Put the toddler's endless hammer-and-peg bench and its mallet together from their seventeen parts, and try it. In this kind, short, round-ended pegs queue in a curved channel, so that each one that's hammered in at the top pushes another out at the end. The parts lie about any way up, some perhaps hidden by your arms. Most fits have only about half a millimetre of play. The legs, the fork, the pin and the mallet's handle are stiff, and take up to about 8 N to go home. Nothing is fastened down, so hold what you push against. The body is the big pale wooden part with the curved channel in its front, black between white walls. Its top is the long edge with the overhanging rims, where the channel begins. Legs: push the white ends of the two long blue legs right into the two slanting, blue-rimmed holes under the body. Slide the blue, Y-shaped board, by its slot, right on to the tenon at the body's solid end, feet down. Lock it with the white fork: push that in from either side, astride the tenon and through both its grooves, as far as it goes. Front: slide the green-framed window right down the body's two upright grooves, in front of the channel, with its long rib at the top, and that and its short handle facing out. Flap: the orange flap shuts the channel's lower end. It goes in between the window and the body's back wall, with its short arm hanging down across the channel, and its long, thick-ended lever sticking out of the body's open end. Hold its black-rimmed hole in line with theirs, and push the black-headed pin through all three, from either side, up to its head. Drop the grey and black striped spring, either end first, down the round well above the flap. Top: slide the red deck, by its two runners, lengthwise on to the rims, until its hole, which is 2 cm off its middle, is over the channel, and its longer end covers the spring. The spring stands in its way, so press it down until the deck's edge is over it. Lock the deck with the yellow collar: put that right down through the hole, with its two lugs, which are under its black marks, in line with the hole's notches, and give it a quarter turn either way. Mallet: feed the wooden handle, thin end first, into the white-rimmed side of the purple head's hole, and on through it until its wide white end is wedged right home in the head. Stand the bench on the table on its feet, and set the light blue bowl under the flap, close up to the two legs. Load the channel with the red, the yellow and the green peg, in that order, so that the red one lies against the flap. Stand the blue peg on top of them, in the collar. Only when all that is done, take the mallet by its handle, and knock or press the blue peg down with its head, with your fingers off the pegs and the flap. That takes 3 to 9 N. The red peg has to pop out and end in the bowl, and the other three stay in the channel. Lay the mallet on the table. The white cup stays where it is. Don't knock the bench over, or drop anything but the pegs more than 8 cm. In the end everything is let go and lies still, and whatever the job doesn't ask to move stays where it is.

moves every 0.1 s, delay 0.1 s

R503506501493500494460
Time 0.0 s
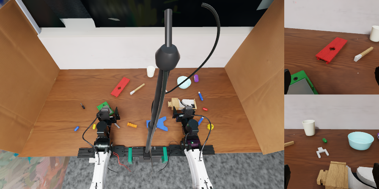C557 R568708356491509599600501509091 L451709354504510599599486498091

R506512502486499488460
R512512503480499484470
R515498504480498483488
R516494506480497485494
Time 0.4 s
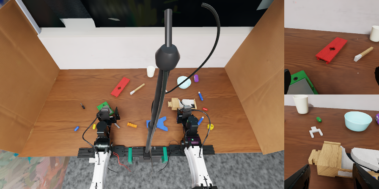C557 R573719355496536593599492508040 L451709354504510599599486498091

R517496507479496487500
R519498508478495490500
R521498509478494492500
R522499511479493495500
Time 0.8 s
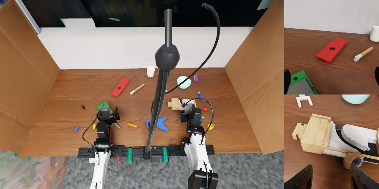C557 R580724355500566575598486512040 L451709354504510599599486498091

R522500511480492498500
R523502512481492502500
R525503513483493504500
R524505514487495505500
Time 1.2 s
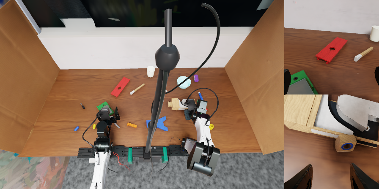C557 R588731355495587550598495518040 L451709354504510599599486498091

R523507514490497506500
R515511517496498504500
R508516520500499502500
R503508517503499501500
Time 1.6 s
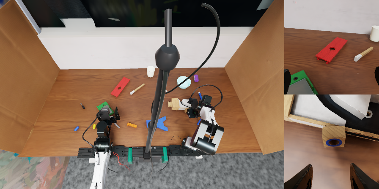C557 R593738358491591540598502518040 L451709354504510599599486498091

R500503509
R499499505
R499498506
R499498505
R499498505
R499498505
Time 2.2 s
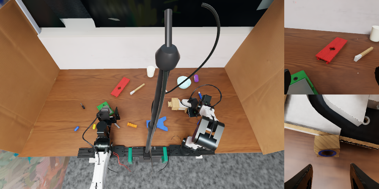C557 R594739359490591540598502518040 L451709354504510599599486498091

R499498504
R500498503
R501498503
R501498502
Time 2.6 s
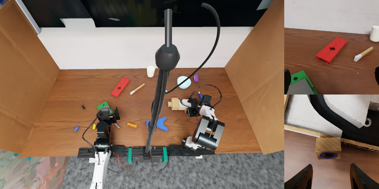C557 R593739360489591541598503519040 L451709354504510599599486498091

R501498502
R501498502
R501498502
R501498502
R501498502
R501498502
R501498502
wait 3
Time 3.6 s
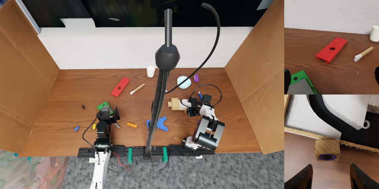C557 R593739360489591541598503518040 L451709354504510599599486498091

hold
R498506503500499499500
R496512507
R494519505
R494524500
R495526495496501500500
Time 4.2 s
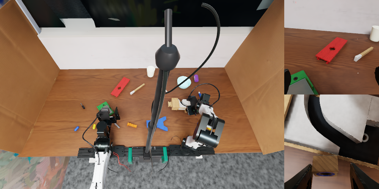C557 R593740366490589546598500520040 L451709354504510599599486498091

R494528491495501501500
R493528486493500502500
R492528482491500502500
R491528480490500503500
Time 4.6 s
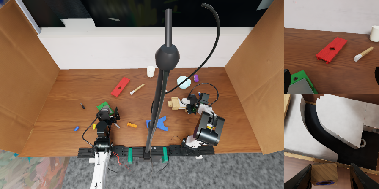C557 R594740369492587549598498520040 L451709354504510599599486498091

R492528480490500503500
R492527480490500503500
R492526480490500502500
R492526481491500502500
R492526480491500502500
R492527480490500503500
R492527480490500503500
R492527480490500503472
R492526480491500502472
R493526480491501502485
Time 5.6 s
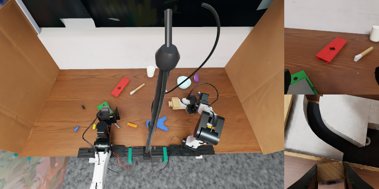C557 R594741369491587549598498520027 L451709354504510599599486498091

R493525480491501502485
R493524480490501502485
R493524480491501502490
R493523480491501502490
R493523480491501502490
R493523480491501502490
R493524480491501502490
R493524480491501502490
R493524480491501502490
R493524480491501502490
R493524480491501502490
R493524480491501502490
R493524480491501502490
R493524480491501502490
R493523480491501502490
R500500500500500500490
hold
R500502499
R500502499
R500491499499502501490
R499479499499503503490
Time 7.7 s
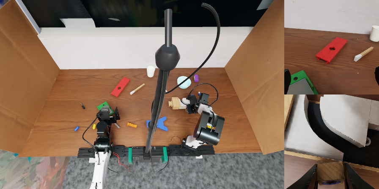C557 R594741369491587549598499520027 L451709354504510599599486498091

R493465505499508510490
R487452512500513516490
R480446520501518522490
R474442529503520525490
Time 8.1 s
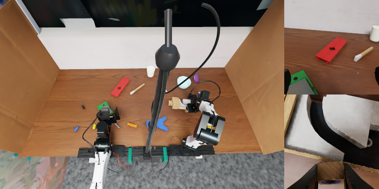C557 R590735366485591539599512509026 L451709354504510599599486498091

R471441532504520527490
R468445529501519528490
R466449524498518529490
R465450523497517528490
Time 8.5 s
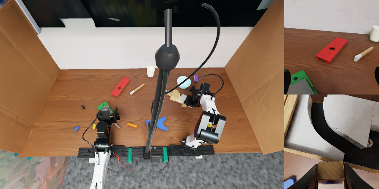C557 R582723372472589537593535486026 L451709354504510599599486498091

R465451522496517528490
R465453520496517527490
R465458518494517527490
R464461515492516527490
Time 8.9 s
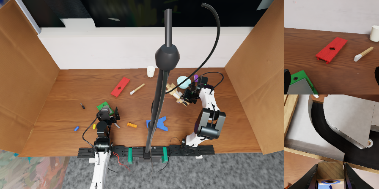C557 R573716376459585533578551464026 L451709354504510599599486498091

R464465514491516527490
R464467514490515526490
R464471513489515525490
R464474512488515525490
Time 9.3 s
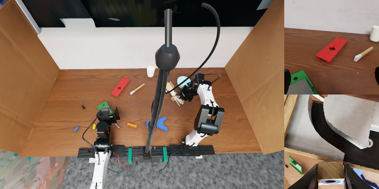C557 R564713378447581526558557442026 L451709354504510599599486498091

R465478511486514525490
R465480510485514524490
R465484510484513524490
R465487508484513523490
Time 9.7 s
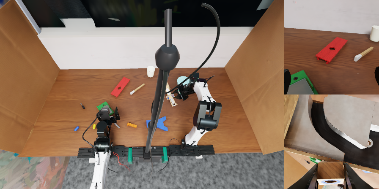C557 R555715379437576518537550421026 L451709354504510599599486498091

R466489509483513523490
R466491506482512522490
R466495502480511522490
R466498501480511521490
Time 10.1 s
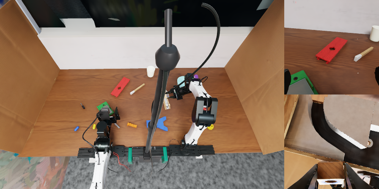C557 R547719381428569512518535408026 L451709354504510599599486498091

R469500497481509519490
R471503494482507518490
R478508493489503514490
R484513495496500511490
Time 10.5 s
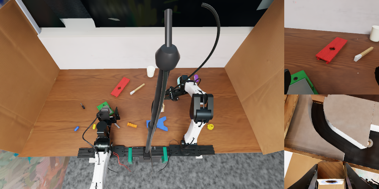C557 R540725381422563507506519402026 L451709354504510599599486498091

R489505495499498508490
R491502493498498506490
R493501492497499504490
R494501492497499504490
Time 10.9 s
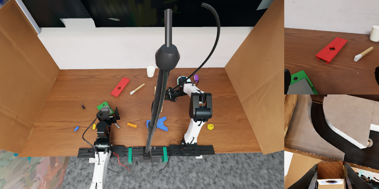C557 R539726382420559508506522403026 L451709354504510599599486498091

R494501492497499504490
R494501492497499504490
R494501492497499503490
R495500493497499503490
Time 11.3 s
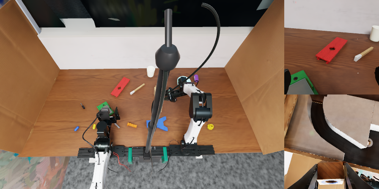C557 R538726382419558508506522403026 L451709354504510599599486498091

R497500495
R498500497
R498500498
hold
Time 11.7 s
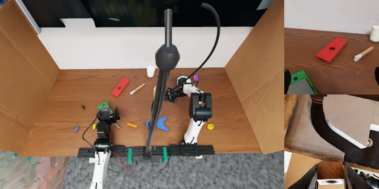C557 R537726381418556507506521402026 L451709354504510599599486498091

hold
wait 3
R501503499501500499490
R501505499503500499490
R501507498504500499490
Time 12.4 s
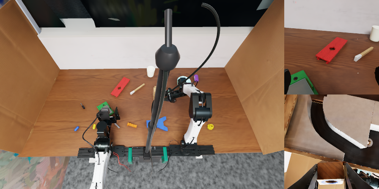C557 R537726380417556507506521402026 L451709354504510599599486498091

R501507497504501499490
R502506498
R502504499
R502504499
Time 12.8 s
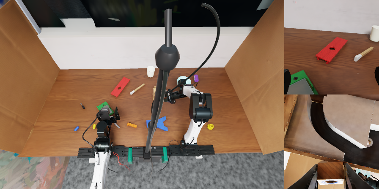C557 R537727380417555508506524403026 L451709354504510599599486498091

R502503499
R502503500
R502503500
R502503500
R502503499
R502503499
R502503500
R502503500
R502503500
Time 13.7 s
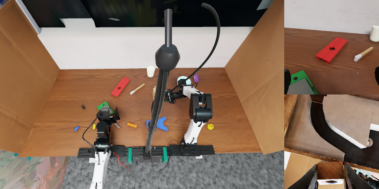C557 R536727380417555509506524403026 L451709354504510599599486498091

R502503500
R502503500500500498516
R502503500500500498516
R503502501501500498512
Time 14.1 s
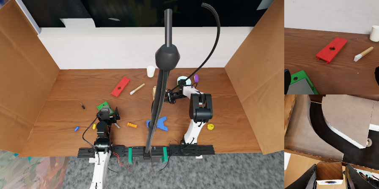C557 R536728379417555508505522403041 L451709354504510599599486498091

R503499504503500499500
R502498504503499499500
R502498503
R509492504505498499500
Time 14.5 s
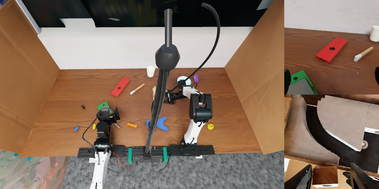C557 R537729379418556508505522402041 L451709354504510599599486498091

R515484504507497500500
R520476504509496501500
R524470508512496501500
R534466512519495500500
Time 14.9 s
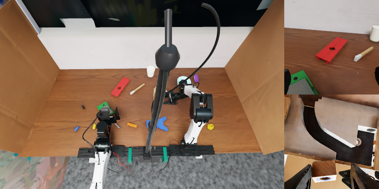C557 R541726376418558504509519402041 L451709354504510599599486498091

R542464516525494498500
R549474522535493494500
R551485527542492491500
R549495525543491488500
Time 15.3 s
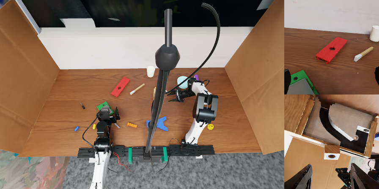C557 R555721379420559513514539409041 L451709354504510599599486498091

R548498524542491486500
R546501520540491483500
R544504515538491482500
R543506511536491480500
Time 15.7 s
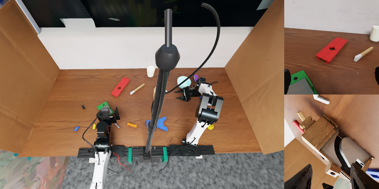C557 R570724387428562532529568433041 L451709354504510599599486498091

R544503509535490479500
R545500508534490477500
R546498507534490475500
R546498505533491473500
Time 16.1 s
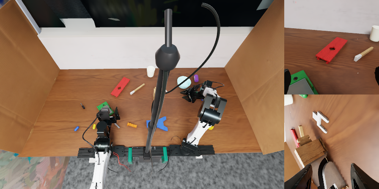C557 R584729391439564547549577460041 L451709354504510599599486498091

R546496504532491472500
R546493501530491470500
R546492500529491469500
R547491498527491467500
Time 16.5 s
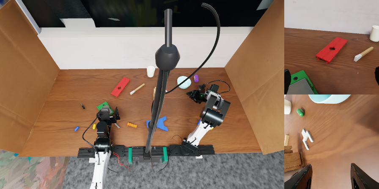C557 R599733393453563562572568486041 L451709354504510599599486498091

R547492496526491466500
R547493494524492465500
R546493492522492464500
R545497489519494464500
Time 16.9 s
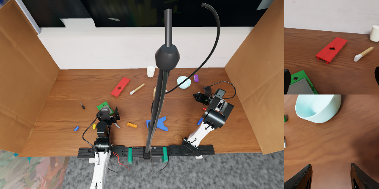C557 R614734392470559575591541504041 L451709354504510599599486498091

R544500487518494464500
R539509486513497469500
R535517487510499474500
R519525500506500485500
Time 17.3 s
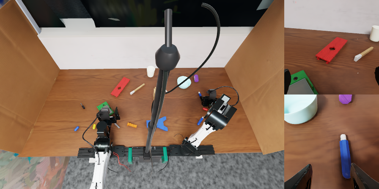C557 R627736390488552584599505511041 L451709354504510599599486498091

R505527511503499495500
R499516511
R498505507
R501494506
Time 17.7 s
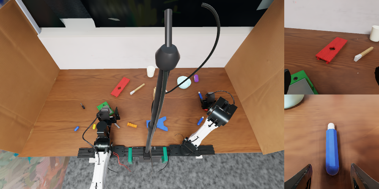C557 R629745391491553584599501511041 L451709354504510599599486498091

R502492505
R502492505
R502492505
R501493504
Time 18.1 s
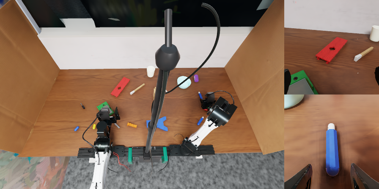C557 R629745391491552585599500510041 L451709354504510599599486498091

R501494504
R501494504
R501495503
R501496502
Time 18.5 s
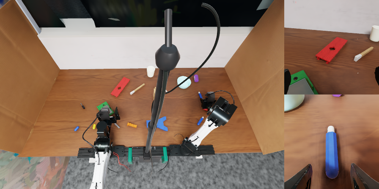C557 R629743392491551586599500511041 L451709354504510599599486498091

R500498501
hold
hold
R501504508
R500510515
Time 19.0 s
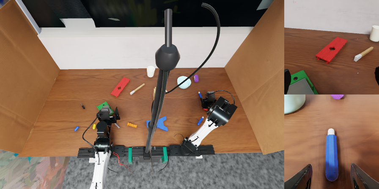C557 R630743393490550586599500511041 L451709354504510599599486498091

R499516519
R497519517498501500500
R500518514
R501516513
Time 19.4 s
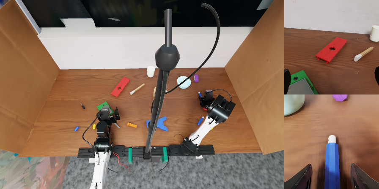C557 R628747400488549586599500514041 L451709354504510599599486498091

R503511507498503499500
R503508502498502500500
R503504500
R503504500
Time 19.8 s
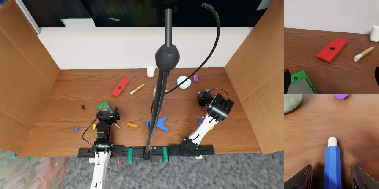C557 R628749402489549586599500513041 L451709354504510599599486498091

R502504499
R502505498
R502504498
R501503499
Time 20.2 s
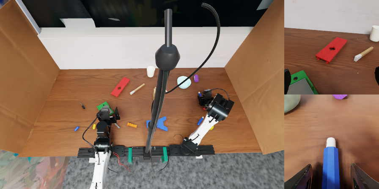C557 R628749402489549586599500513041 L451709354504510599599486498091

R501503499
R501503499
R501503499499501499465
R501503499499501499465
R500503499499501500485
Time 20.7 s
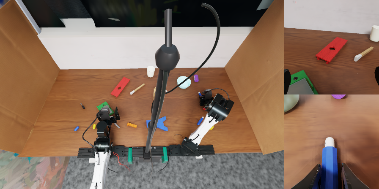C557 R629749402490550586599499512016 L451709354504510599599486498091

R499503498499500500491
R499502499500500500491
R499502499500500500491
R499502499
R499502498
R499502498
R499502498
R499502498
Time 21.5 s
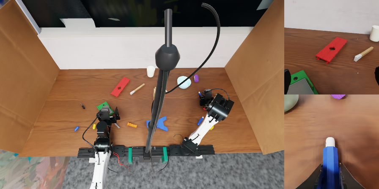C557 R629749402490549586599499512016 L451709354504510599599486498091

R498502498
R498502498
R498502498
R498502498
R498502498
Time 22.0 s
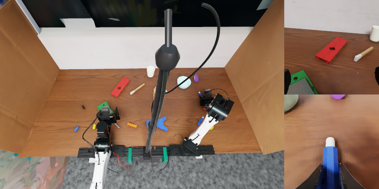C557 R629749402490549586599499512016 L451709354504510599599486498091

R498502498
R499502498
R499502499
R502487499499501499490
R505471499499502496490
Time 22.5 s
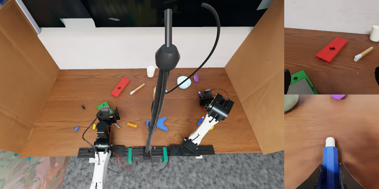C557 R629749402490549586599499512016 L451709354504510599599486498091

R501455511497502488490
R497442526497501479490
R485426543498496471490
R482410554501494465490
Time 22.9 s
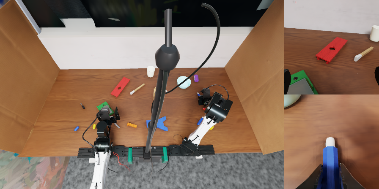C557 R622746402494564577599495513016 L451709354504510599599486498091

R475402551504491463490
R468401544505490463490
R457407531504486464490
R449411522504482464490
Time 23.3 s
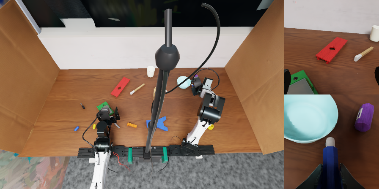C557 R606728414503570571590467530016 L451709354504510599599486498091

R444418509504477465490
R443422501504474466490
R445431491503472469490
R447437487503470471490
